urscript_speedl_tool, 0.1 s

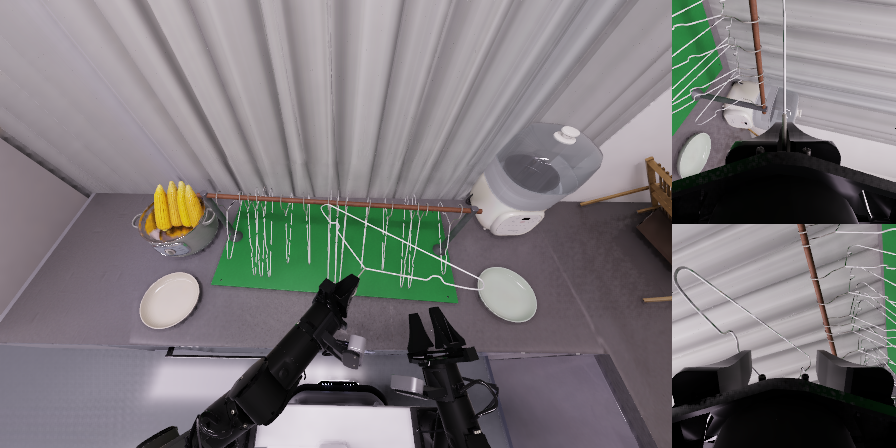R 180 499 90, -17 -6 98, -34 94 0, 60. L 30 440 143, 61 19 77, -1 -97 24, 2. Camera 865, 0 85 53, 100 0 0

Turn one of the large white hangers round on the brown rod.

speedl(in_tool([0.000, -0.009, 0.013, 0.00, 0.00, 0.00]), a=5) # right
rq_move(76) # right
speedl(in_tool([0.000, 0.000, 0.000, 0.02, -0.04, 0.85]), a=5) # left
rq_move(255) # left
